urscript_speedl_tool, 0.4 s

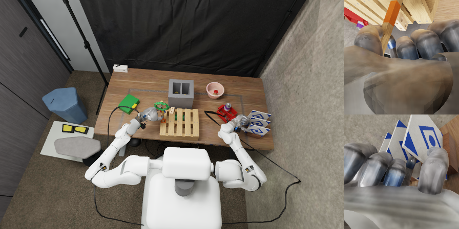R 599 1267 582, 93 25 -29, -30 0 -96, 28, tips -48 -150 218, -49 -198 219, -19 -163 136, 2 -167 131, 22 -172 125. L -60 1193 641, 75 67 -1, 3 -2 100, 11, tips -38 151 212, -40 187 216, -11 152 137, 10 155 132, 31 158 127. Camera 1379, 0 88 48, 100 -1 0

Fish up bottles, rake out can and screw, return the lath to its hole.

speedl(in_tool([0.008, 0.014, -0.103, 0.09, -0.43, -0.17]), a=5) # right
rq_move(175) # right
set_thumb([0.000, 0.000, 0.000]) # right
set_index([0.000, 0.000, 0.000]) # right
set_middle([0.000, 0.000, 0.000]) # right
set_ring([0.000, 0.000, 0.000]) # right
set_little([0.000, 0.000, 0.000]) # right
speedl(in_tool([-0.019, 0.002, -0.015, 0.00, 0.00, 0.00]), a=5) # left
rq_move(255) # left
set_thumb([0.000, 0.000, 0.000]) # left
set_index([0.000, 0.000, 0.000]) # left
set_middle([0.000, 0.000, 0.000]) # left
set_ring([0.000, 0.000, 0.000]) # left
set_little([0.000, 0.000, 0.000]) # left
